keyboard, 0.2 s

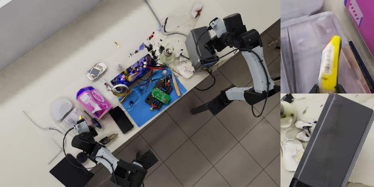R 348 1076 440, -28 90 34, 78 1 63, 98. L -313 1308 45, -41 64 65, 87 7 48, 15. Camera 1373, 0 99 17, 100 0 0

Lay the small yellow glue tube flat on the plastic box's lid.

L> a1 r1 x3
